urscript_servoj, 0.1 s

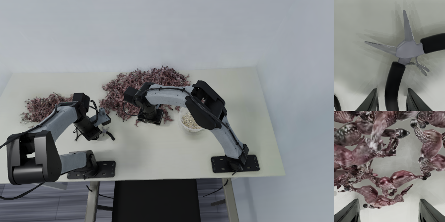R joints 59 127 98 -62 0 76, 212 48 14, -1 -2 -100, -29 -96 2, 58. L joints 3 70 32 -53 0 50, 157 318 16, -1 0 -100, -74 -67 0, 29. Camera -179 -17 837, 48 -1 -88, -4 -100 -1
servoj([1.0326, 2.2158, 1.7049, -1.0809, -0.0002, 1.3322]) # right
rq_move(104) # right
servoj([0.0452, 1.2168, 0.5553, -0.9164, -0.0022, 0.8777]) # left
rq_move(180) # left

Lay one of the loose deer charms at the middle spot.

servoj([1.0311, 2.2161, 1.7017, -1.0500, -0.0034, 1.3316]) # right
rq_move(178) # left
